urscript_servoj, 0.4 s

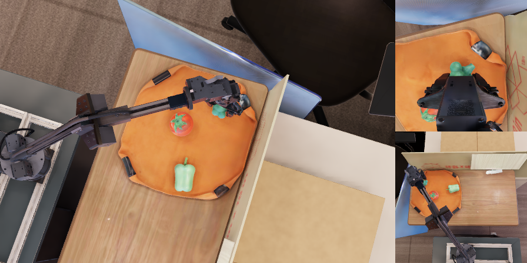R joints 33 46 -42 -1 85 -45, 391 255 45, -2 0 -100, 98 -20 -2, 38. Camera 440 -31 1293, -7 17 -98, 95 31 -1
servoj([0.5818, 0.8052, -0.7248, -0.0150, 1.4810, -0.7822])
rq_move(67)

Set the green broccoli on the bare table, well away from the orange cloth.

servoj([0.4407, 0.3976, -0.2368, -0.0146, 1.3747, -0.9161])
rq_move(90)
